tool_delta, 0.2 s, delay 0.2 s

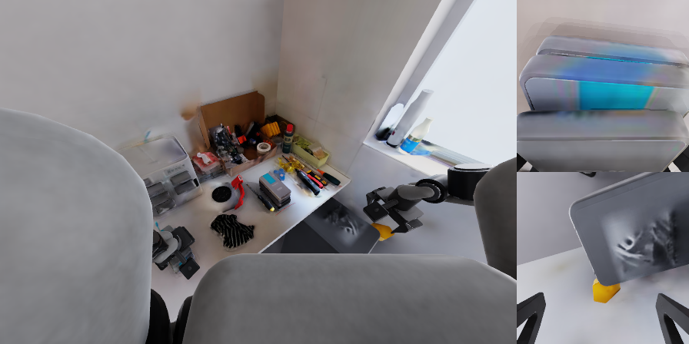R 399 482 264, 0 100 0, -34 0 94, 89. L -284 594 206, -23 96 19, -65 -1 -76, 71. Base. Camera 620, 0 71 70, 100 0 0

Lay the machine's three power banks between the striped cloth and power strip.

R500500500 L505501510500501499482
